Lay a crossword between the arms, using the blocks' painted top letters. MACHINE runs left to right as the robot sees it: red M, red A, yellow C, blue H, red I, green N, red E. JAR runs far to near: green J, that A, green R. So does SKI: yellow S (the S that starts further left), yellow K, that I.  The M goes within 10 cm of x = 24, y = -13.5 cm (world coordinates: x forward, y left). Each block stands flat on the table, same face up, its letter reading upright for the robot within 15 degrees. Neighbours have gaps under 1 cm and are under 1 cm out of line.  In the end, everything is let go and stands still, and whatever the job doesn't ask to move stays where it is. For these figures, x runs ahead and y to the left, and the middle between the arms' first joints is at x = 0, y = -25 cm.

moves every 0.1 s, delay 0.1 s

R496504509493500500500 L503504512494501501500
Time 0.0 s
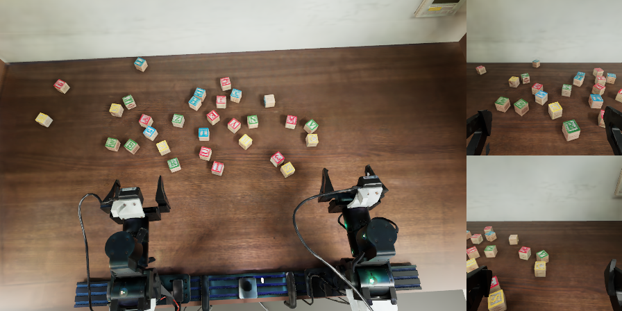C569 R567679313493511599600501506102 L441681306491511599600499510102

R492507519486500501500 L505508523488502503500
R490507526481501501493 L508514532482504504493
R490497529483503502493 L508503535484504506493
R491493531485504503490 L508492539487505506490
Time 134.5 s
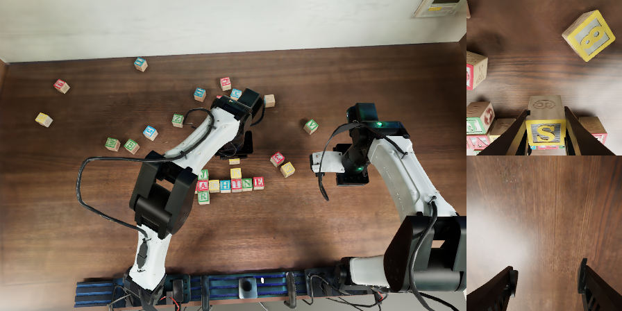C569 R570702315500600500498500600058 L498712331501600499600499508030

L501498501
L501498501
L501498501
L501498501
L500498501
L500498501
L500498501
L500498501
L501504500
L501510499
L501516497
L498520492
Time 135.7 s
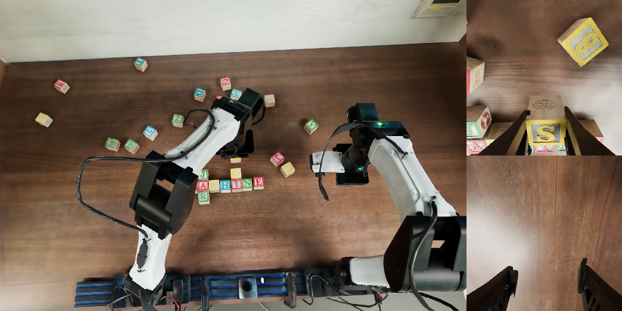C569 R570702315500600500498500600058 L499713332502600501600498508030

L498520492497500502490
L498517493497500502490
L498515494
L497516493
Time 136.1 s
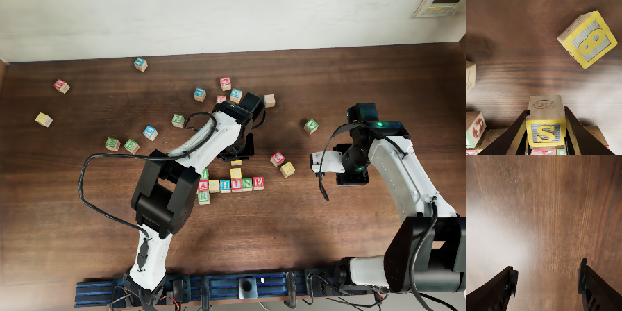C569 R570701315500600500498500600058 L500716332502600501600498508030

L497517493
L497518493
L497518493498500502490
L497515494
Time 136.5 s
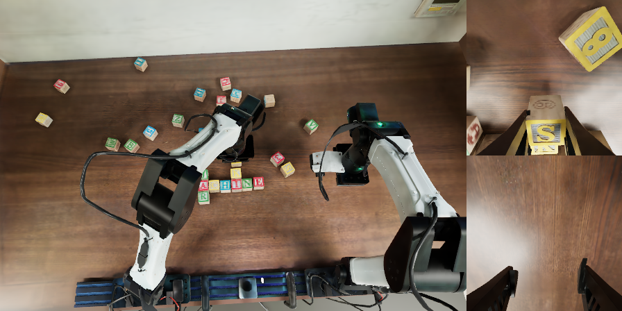C569 R570701315500600500498500600058 L500719331502600501600498508030

L497512493497500502490
L497510494497500502490
L497510495
L497509495
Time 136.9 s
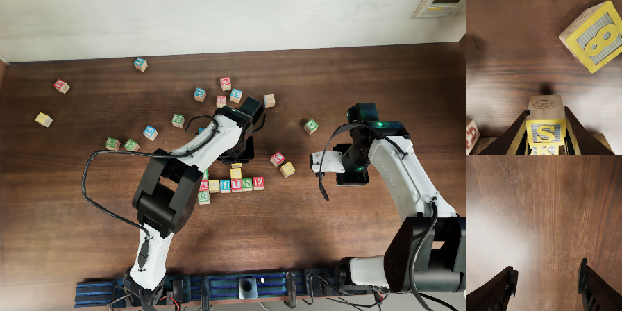C569 R570701315500600500498500600058 L500720331502600501600498507030

L497508495
L497507495
L498505496
L499503498
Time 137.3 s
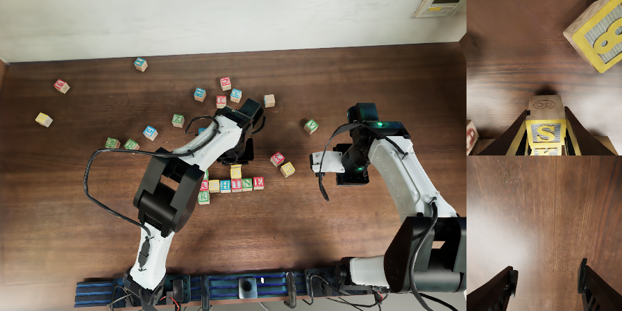C569 R570701315500600500498500600058 L499721330501600499600499507030

hold
hold
hold
L500500500500500500520
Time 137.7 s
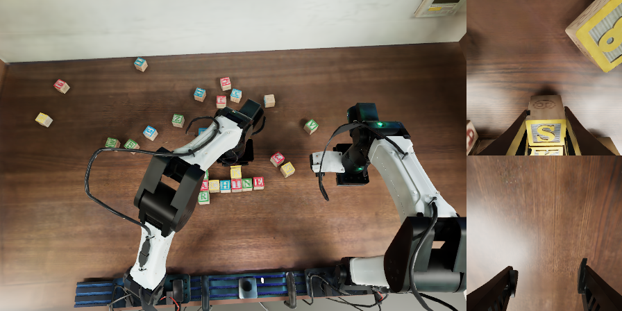C569 R570701315500600500498500600058 L499722330501600499600499507030

L499500500500500500520
L500500500500500500514
hold
hold
